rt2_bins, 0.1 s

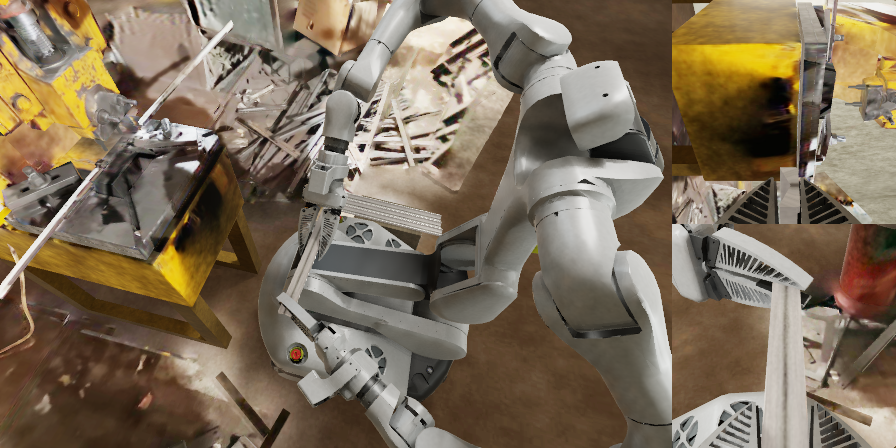R 395 75 -83, 4 73 -69, 100 -6 0, 36. L 415 214 -75, 85 -52 -1, 0 -1 100, 15. Camera 236 479 656, 14 -55 -82, -97 -24 0

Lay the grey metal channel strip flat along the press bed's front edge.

0 129 129 129 128 127 128 255 128 128 128 129 128 128 255
